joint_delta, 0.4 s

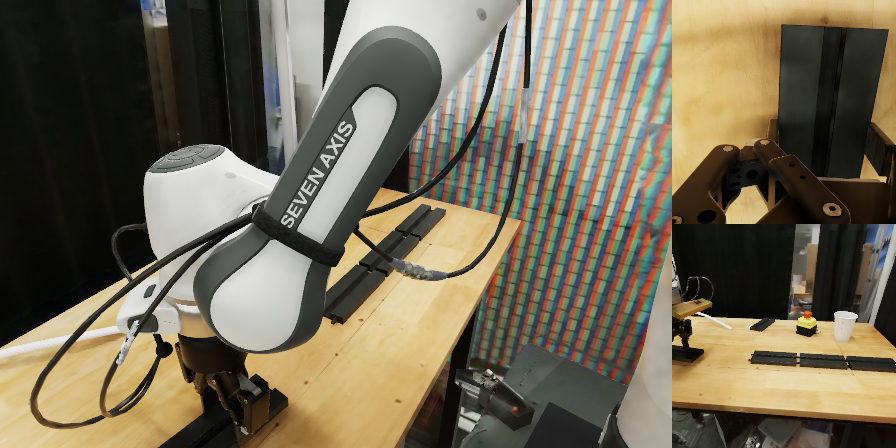R joints 15 11 15 -140 -5 150 -56, 418 249 24, -1 1 -100, -100 -1 1, 64. Camera 66 455 508, 57 -67 -47, -76 -65 0

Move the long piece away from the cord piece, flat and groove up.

R506513494508487511512480
